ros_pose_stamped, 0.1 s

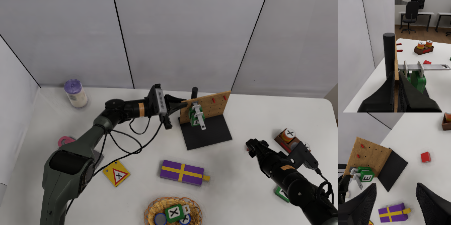R 355 -232 187, 69 22 -69, -42 -65 -63, 62. L 521 -12 161, 29 -94 -20, -96 -29 0, 5. Camera 76 8 942, 46 3 -89, 5 -100 -1
right_pose: {position: {x: 0.3554, y: -0.2319, z: 0.1867}, orientation: {x: -0.855, y: 0.334, z: -0.308, w: 0.250}}
right_gripper: {position: 0.0621}
left_pose: {position: {x: 0.5208, y: -0.0123, z: 0.1606}, orientation: {x: 0.622, y: -0.461, z: 0.509, w: 0.377}}
left_gripper: {position: 0.0049}

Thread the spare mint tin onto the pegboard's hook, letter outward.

right_pose: {position: {x: 0.3236, y: -0.2742, z: 0.1724}, orientation: {x: -0.814, y: 0.466, z: -0.241, w: 0.250}}
right_gripper: {position: 0.0633}
left_gripper: {position: 0.0000}
